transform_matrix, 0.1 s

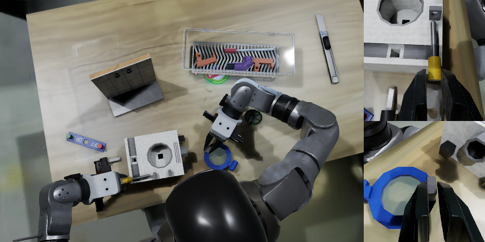R 141 -80 31, -44 75 -49, 86 51 2, 9. L 163 139 73, -15 -68 -72, -97 25 -3, 12. Camera 100 19 931, 15 -8 -99, -46 -89 0
right matrix: -0.264 0.861 -0.436 0.141 0.417 0.509 0.753 -0.080 0.869 0.017 -0.494 0.031; gripper: 0.009
left matrix: -0.194 -0.969 -0.152 0.163 -0.690 0.245 -0.681 0.139 0.698 -0.027 -0.716 0.073; gripper: 0.012

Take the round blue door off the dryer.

right matrix: -0.257 0.862 -0.436 0.139 0.421 0.506 0.753 -0.082 0.870 0.010 -0.493 0.022; gripper: 0.000
left matrix: -0.194 -0.969 -0.152 0.163 -0.689 0.245 -0.682 0.139 0.698 -0.028 -0.716 0.073; gripper: 0.000
